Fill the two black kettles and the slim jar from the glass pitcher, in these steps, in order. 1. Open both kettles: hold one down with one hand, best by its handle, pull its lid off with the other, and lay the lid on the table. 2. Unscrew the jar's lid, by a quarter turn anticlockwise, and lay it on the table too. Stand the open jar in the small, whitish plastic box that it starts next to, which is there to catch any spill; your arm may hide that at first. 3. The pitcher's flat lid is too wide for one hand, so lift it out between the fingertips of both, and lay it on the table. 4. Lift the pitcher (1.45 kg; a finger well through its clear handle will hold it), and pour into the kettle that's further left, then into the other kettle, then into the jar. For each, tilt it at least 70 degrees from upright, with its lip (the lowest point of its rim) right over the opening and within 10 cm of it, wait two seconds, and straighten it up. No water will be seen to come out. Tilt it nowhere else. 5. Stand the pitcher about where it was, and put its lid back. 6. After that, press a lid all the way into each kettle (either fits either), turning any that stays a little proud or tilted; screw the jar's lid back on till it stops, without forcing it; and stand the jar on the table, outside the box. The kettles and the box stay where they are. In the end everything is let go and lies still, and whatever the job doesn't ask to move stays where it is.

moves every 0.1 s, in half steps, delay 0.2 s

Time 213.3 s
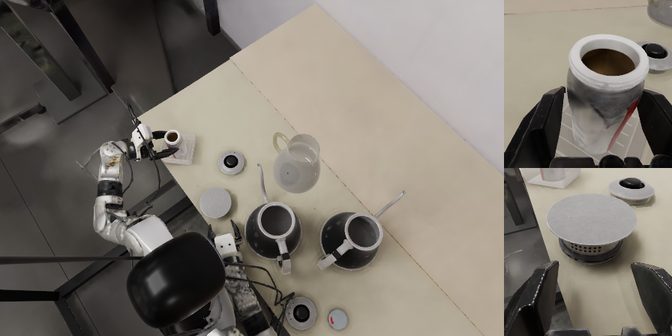C570 R473738299474530592597503526055e505721216 L438731358586533538541497409050e406712294

L500500503502500501527
L502500501502500501527
L500500500502500501522
hold
hold
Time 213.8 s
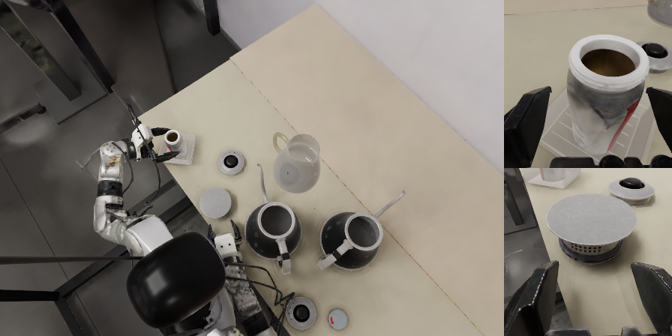C570 R473738299474530592597503526055e505721216 L438731358586533539541498409074e406712294

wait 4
L474492488
L447484478
L450480480
L456460472501502498500
L457440461500508503500
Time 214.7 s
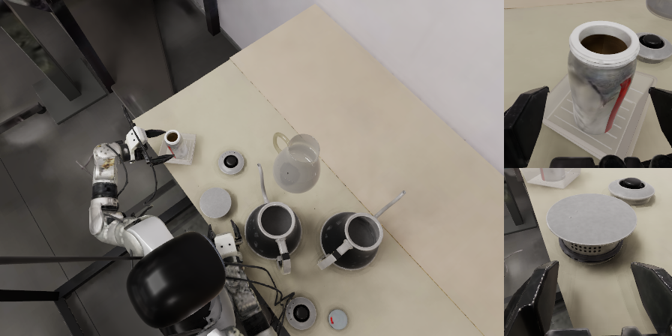C570 R473738299474530592597503526055e505721216 L433730356585535538541499409075e404709292

L480422446496518512495e452432467
L510414443496526519495e453416473
L536410437495532524492
L541408438493532522495
L546420442494532525493
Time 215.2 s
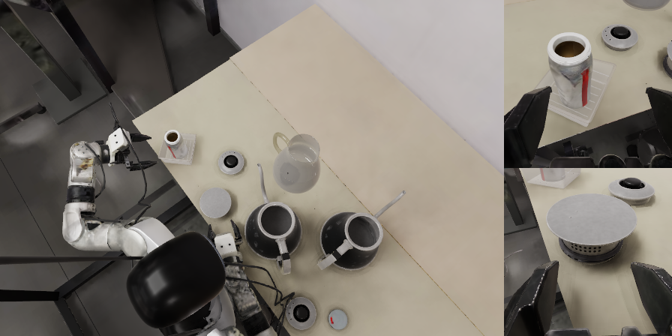C570 R473738299474530592597503526055e505721216 L427718345584547527530500405070e396698286

L550432445494532525495
L557458457498536516495e499438519
L559478467500540510500e506454529
L567498480502542504500
L571512485503540502500
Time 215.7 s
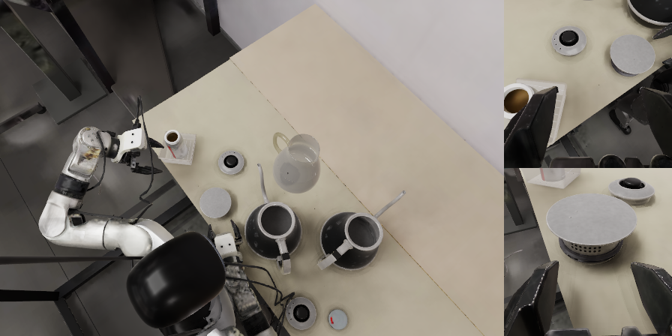C570 R473738299474530592597503526055e505721216 L439705333576565501502499400061e393682288

L545512493500524500500
L544516495500524503500
L552518496501530506500e526482552
L542514501502522504500e523482539
L533522499500522503494
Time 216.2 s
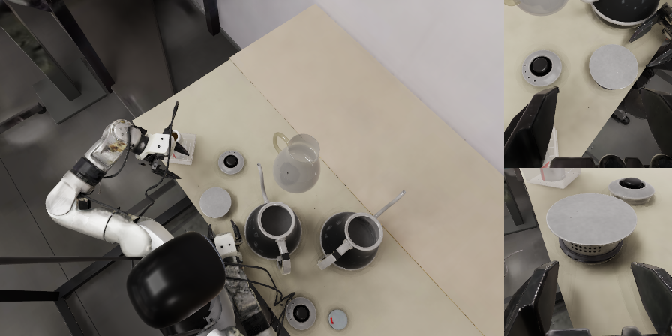C570 R473738299474530592597503526055e505721216 L453708328571568479472500404060e396679298

L534528498500528500494
L528550493496522489500
L510568493489506477500
L499558494488496476500
L490560493488496476500
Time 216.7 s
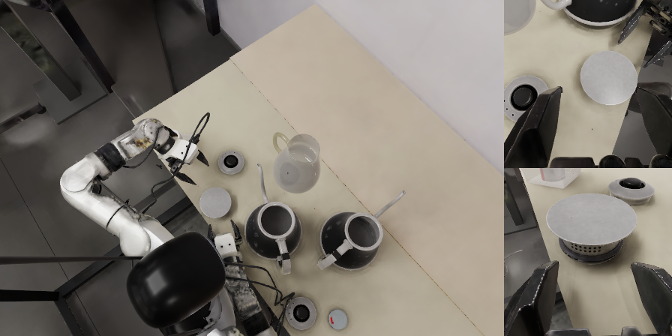C570 R473738299474530592597503526055e505721216 L462716325564567463451499413055e402677307

L483566493486494475500
L479570492486494475500
L480554493490496487500
L482546491492500491500
L483540493493500492500
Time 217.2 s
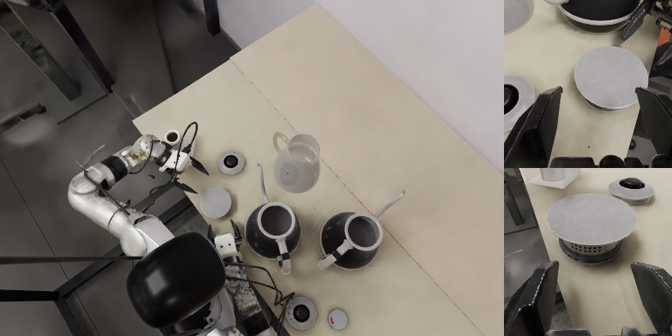C570 R473738299474530592597503526055e505721216 L461729323577550460454500411055e402687306

L485540496493498490500
L485534496495498494500
L487528498496500495500
L488524499495500496500
L492520501496500495500
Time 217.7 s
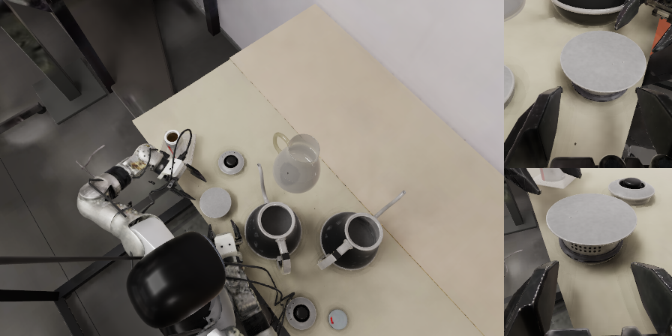C570 R473738299474530592597503526055e505721216 L458737321581541457454499411055e403697304

L493520500e508510506
L491520498497498498500e508506506
L493514500496498495500
L496506505498496496500
L498504503
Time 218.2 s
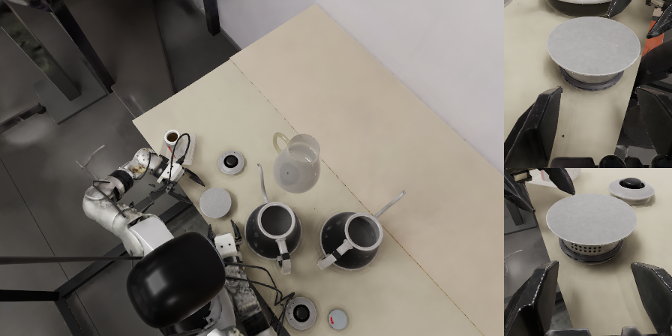C570 R473738299474530592597503526055e505721216 L457741320581538455452499412055e404700304

L499500504
L501500506
L501500506
L499498504
L499498504
L500498503
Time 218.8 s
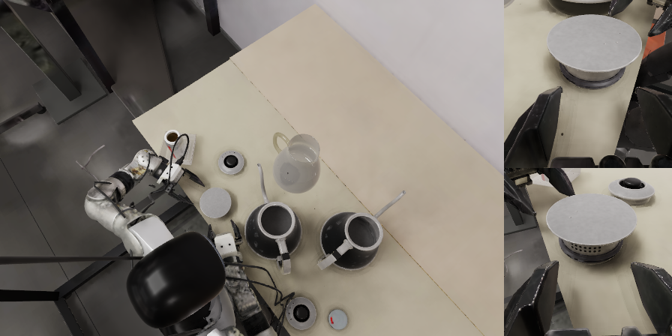C570 R473738299474530592597503526055e505721216 L457742320582537456453498412055e405701304

hold
hold
R496504512 L511504496
R494510525 L522510487
R492516534 L529514477
R493520532 L530516473
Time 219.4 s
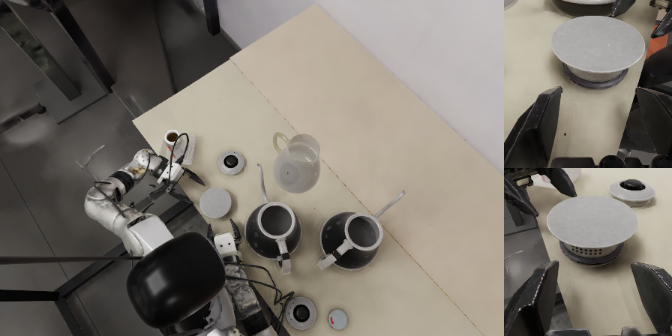C570 R472738300474529592597503526055e504722217 L457742320583536457454499411055e405701304

R494514525 L525512476
R496508519 L519506481
R493502517 L515502484
R493500517 L513502482
R496502509 L508502486
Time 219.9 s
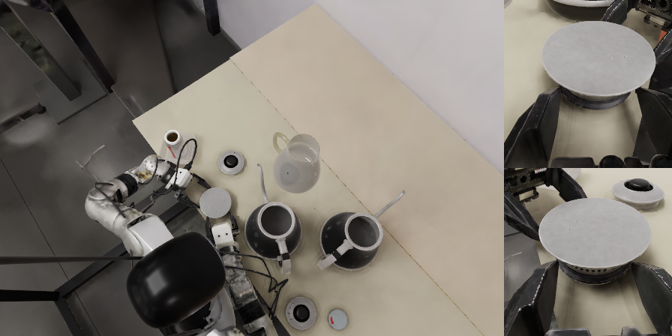C570 R470740306474529592597503526055e502723223 L463743317583536457454499411055e405702304

R496502505 L504502488
R496482502 L501484488
R496466502 L501466488
R494448501 L503452490
R495440504 L508444496500502493500
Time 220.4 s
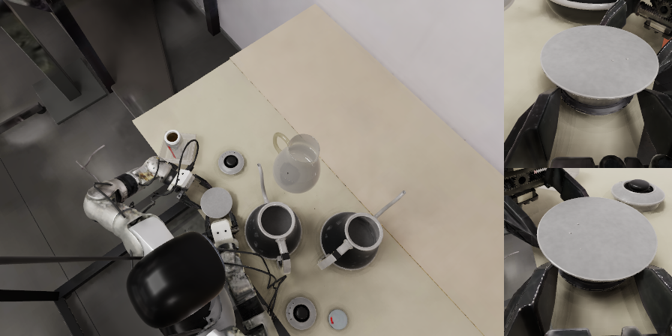C570 R470740307476531592597502525055e502723225 L464743316582538458455498411055e404700304

R495456504 L506460495500502493500
R495474504 L508476496502502494500
R495486504 L505490496
R493488502 L504494495
R493488502 L504494495
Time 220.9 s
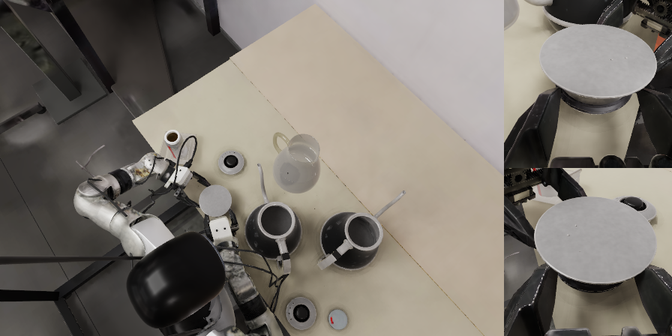C570 R470733307476531592597501525055e503723226 L464736316583537458455498411055e402694304

R493488502 L504494495
R493490502 L502496494
R493492502 L501498496
R493492502 L501498496
R500462513502500501500 L507468508498506499500
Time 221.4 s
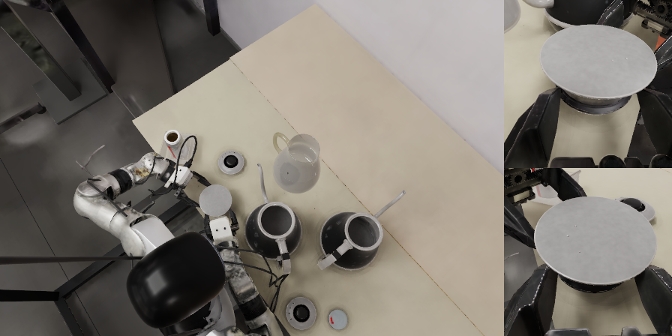C570 R470733307476531592597501525055e503722227 L464735316583537458455499411055e402693305

R507432525502502501500 L514438518498508499500
R512412534500504503500 L521418528498510499500
R515410536502506504500 L525414533497510498500
R518414546502506504500 L526418542497512498500
R520418554502504504500 L526422549497510498500
R522424564501504506500 L529428559498508499500
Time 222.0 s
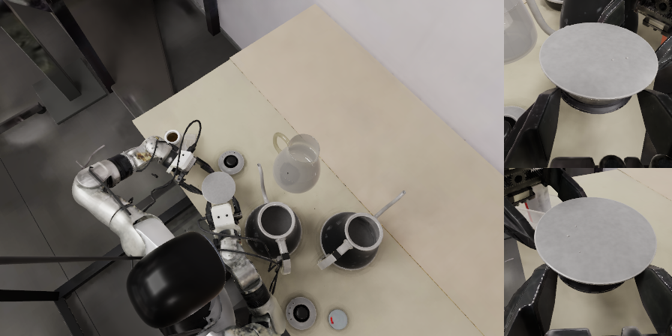C570 R474719314481532593598500520055e505720237 L468722322581537455452499412055e405686310

R522426571502502507500 L531432565498508499500
R531432565500500507500 L536436559496506502500
R534434555500496507500 L536442549495504504500
R540436537497490508500 L543444529494498505500
R550436527497484508500 L549448518492494507500
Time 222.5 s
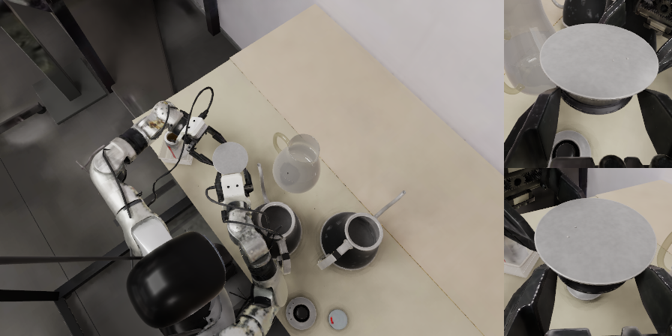C570 R483702328487529595599499514056e507710252 L477705337580535452448503414055e415681319

R556438514495480506500 L558448506494492508500
R563432509500480507500 L567442500496490505500
R565444506500482507500 L571456498496490505500
R565456506500484507500 L571470498496490505500
R545470506501488506500 L551484498498494503500
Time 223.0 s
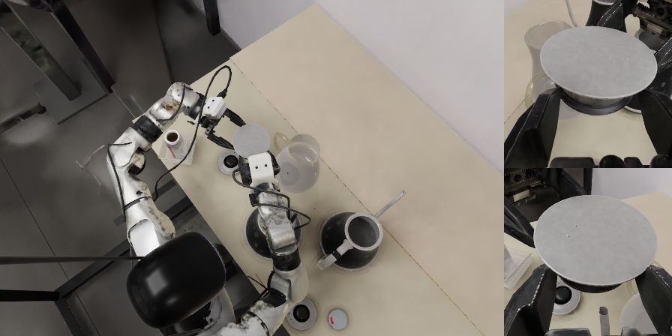C570 R497689332478531593597500523056e516696255 L491691341583535457454500411055e424679323

R548478508502490504500 L554494500499494502500
R561482508503492502500 L567498500499496502500
R548480508506494502500 L554494500
R546486509506492502500 L552502501502498501500
R548492508506492499500 L553508502
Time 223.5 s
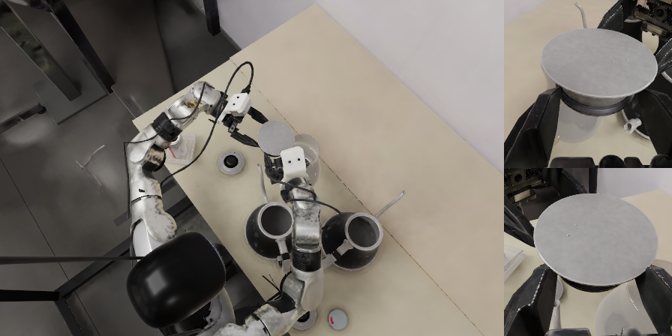C570 R511686333472532590596504528056e521688252 L505688341585536461459498409055e434681327

R553490509506494499500 L560506500501498498500
R532486507507496498500 L537502500
R525484506507496498500 L531500498
R525482506507496498500 L533498499501500498500
R528482506506496499500 L536496499
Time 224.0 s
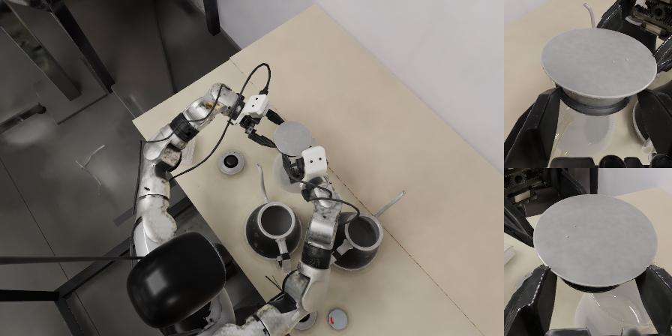C570 R521688333469532589595505531056e522686252 L514691342585537463461498408055e443683328

R524482505506496499500 L530496500501498498500
R519482504507498498500 L527496497
R516482505505498496500 L524494498
R516482505505498496500 L524494498
R516482505 L522494497
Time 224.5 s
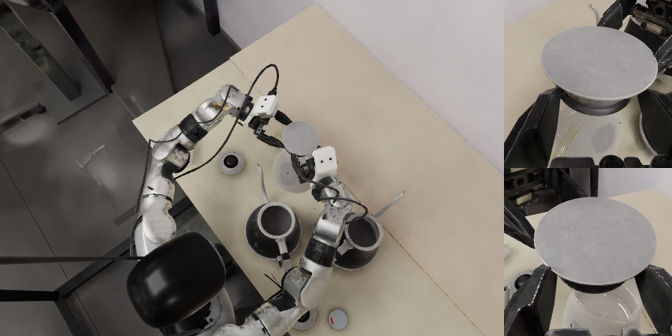C570 R526689334467531589594506533056e521683253 L519692342586537464462497407055e447683327

R513480502504498498500 L521494495
R508480503 L515492496
R502478504505498496500 L512490494
R500478503505498496500 L510488493
R499478502505498496500 L510488493
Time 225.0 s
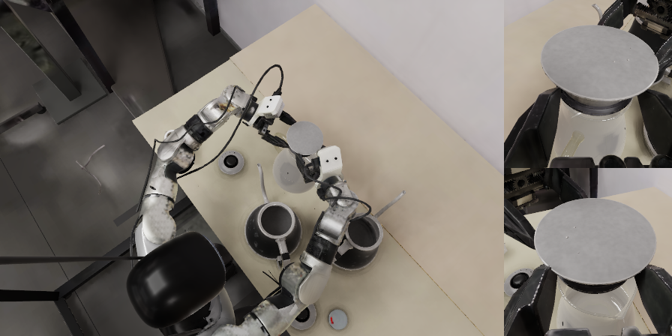C570 R528690334467531589594506533056e520682255 L521693343586537464463496407055e450683327

R499478502 L510488493
R498478503505498496500 L510488493
R496482502 L508492493
R496486502 L505496494
R496488502 L504496495
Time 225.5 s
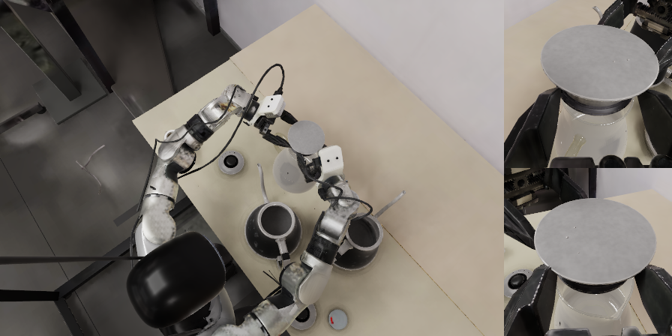C570 R529689334467531589594504533056e520681255 L522692343586536465463498407055e451683327

R496488502 L504496495
R496490502 L505496494
R497492500 L503498492
R499494502 L503496492
R496494502 L503496492
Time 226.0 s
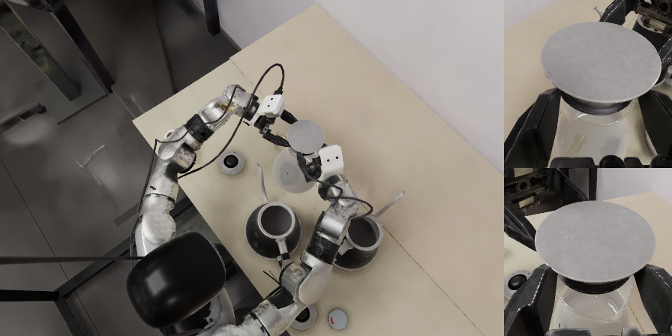C570 R529688334467530589594504534056e520681255 L522692343586537465463498407055e451683327

R499494502 L503498492
R497494500 L503496492
R500500500 L506500492
R501504498 L507506490
R502508497 L508510489
R502510497 L508512489
R501518498 L508516489
R500524497 L506520489
R501530498 L504522491
R500528500 L503514492
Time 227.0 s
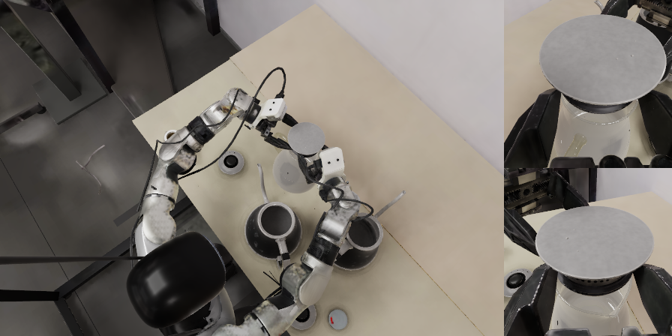C570 R530690334467530590594504534056e520682255 L523696342586538465464498407055e451685327

R502522501 L505508494
R500516500 L505502494
R502516501 L505502494
R500518500 L505504494
R502522501 L505506494
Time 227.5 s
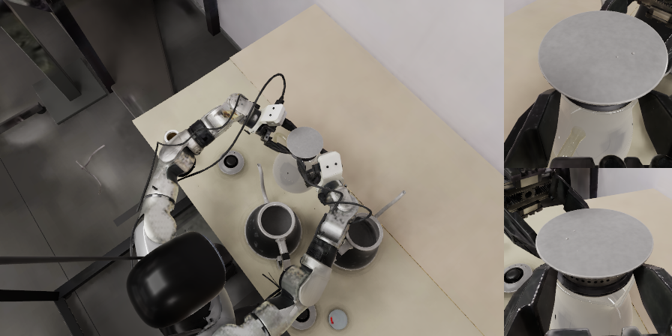C570 R530694333466529589594503534056e520685254 L523701342586538465463498407055e450687327

R500526500 L503512492
R500524500 L503510492
R498522499 L502508491
R498518499495502504500 L502510491
R498518499495502504500 L502510491
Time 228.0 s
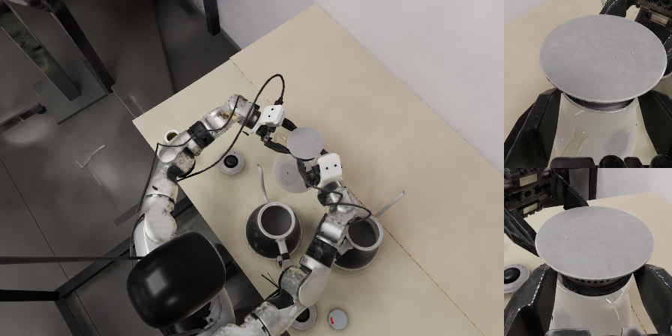C570 R530695334466528590594502534056e520686254 L523701342587536466463500407055e450688327

R498516499 L502508491
R498514499 L502508491
R498514499 L502510491
R498514499 L502510491
R504514495 L499508494
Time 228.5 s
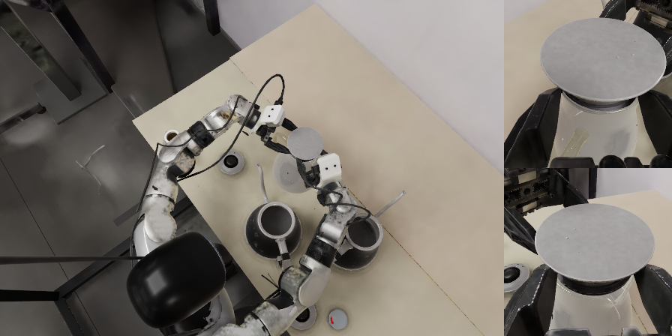C570 R530696334467528590594502534056e520686254 L523701342587536466463501407055e450688327

R506514492 L496508499
R510514487496500502504 L490510503496502502506
R511514486 L488510506496500502506
R519508464498500503500 L471512516498492503500
R533504442499502504500 L451514529496484505500
R530500423501500508495 L447522531495474506496
R522494419506498509495 L458514526497470500500
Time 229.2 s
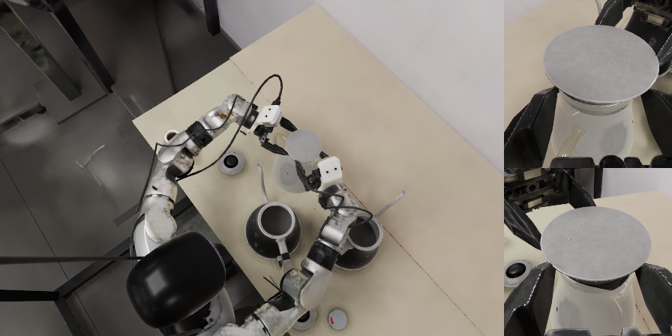C570 R530696330463528589593502537059e521688251 L520702343586536464462499408060e447689327

R519492417507496510500 L467504521501468496500
R514494444506498509500 L480494517501476496500
R513496442505502506494 L481494519502476497495
R514498431505504506494 L477500525501472498495
R516496415505504506500 L467510525503466500500
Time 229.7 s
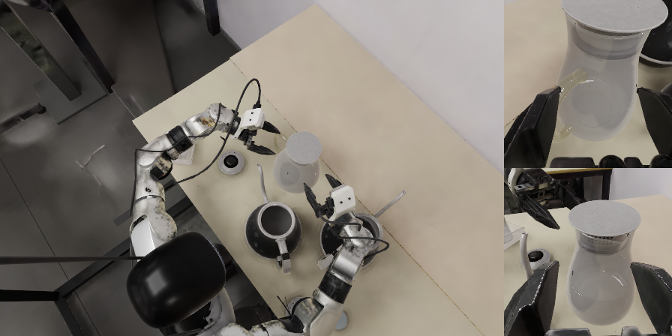C570 R533695315458521588590505542054e526693237 L512709346590538479479496402056e435691326

R510496443504504505500 L477498521502476497500
R507500440504506505495 L479496519504476498494
R508506429502510504495 L478498523504472498494
R510508413503512502500 L469512522503466502500
R507498443504508501500 L481498519506476499500
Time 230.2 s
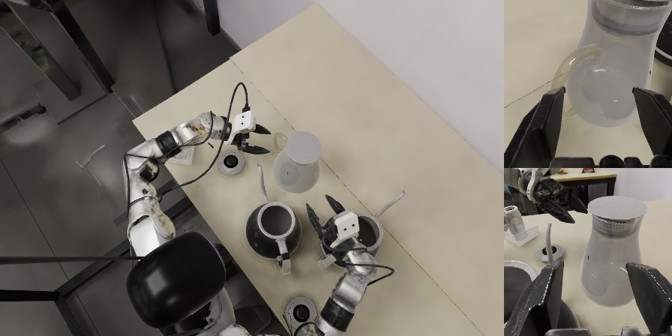C570 R533695300456517588590505543046e527696224 L506713348591540495497495400049e427692324

R506502445503510500495 L480498517506476499494
R507512433498514499495 L473506517507472500494
R505520416497518498500 L466514515506466502500
R504508444500514497500e470506446 L479500515506476499500
R505510446500514497500e468506449 L478500513506476499500
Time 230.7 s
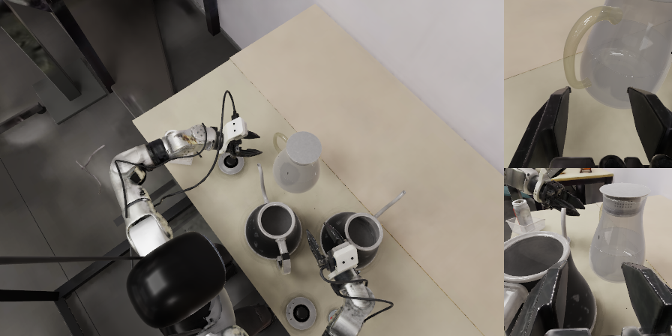C570 R532697285460516590592505540041e522698209 L500719349589543513516496401042e420692321

R506522438496518495500 L467516511506472502500
R505538419490522493500 L458528503504468505500
R508518446495516494500 L472508507506478502500
R508520449493516492500 L468512506506478502500
R507532440489520494500 L456526502505472504500e471522469
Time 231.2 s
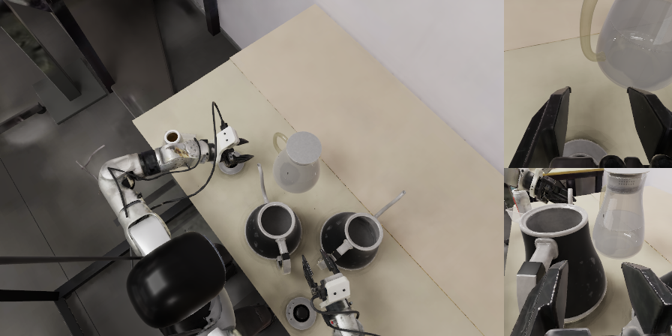C570 R529702272467517593594504533041e513699195 L493725349584545529534497406042e414693316

R503550425485524494500 L445538497504468505500e465528459
R507530450489518492500 L462520504508478503500
R510532453487516490500 L458524503508480506500
R508546446484520495500 L444534501508476506500
R506562432480524497500 L432546494505470506500
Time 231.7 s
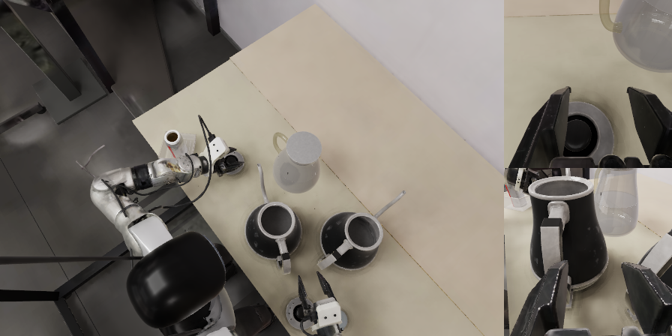C570 R527708261476521595597502524041e504697186 L485732347578547542550495414042e408698310

R507544450484518495500 L451530499506478505500
R510548450482518494500 L474514501506490505500
R506560442480520497500 L488506503505498506500
R504570434476522499500 L489506502504500505500
R508556446478518499500 L489508502502500507500
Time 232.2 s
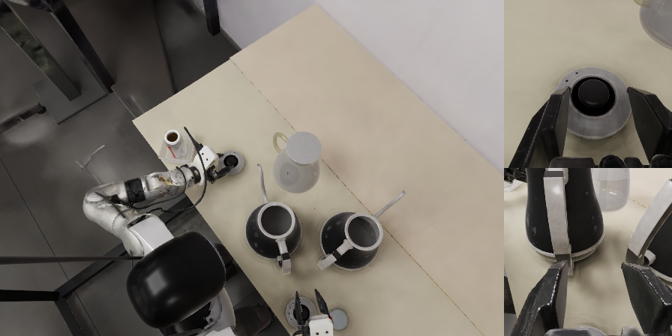C570 R526716251487529595599501513041e495697182 L476737345571546554562496422042e404701303

R507550453480516500500 L489506502502498507500
R508550456480516503500 L489508502502498507500
R505550456480516503500 L492506501
R504546461482514504500 L494504501
R503542462482514504500 L497502500
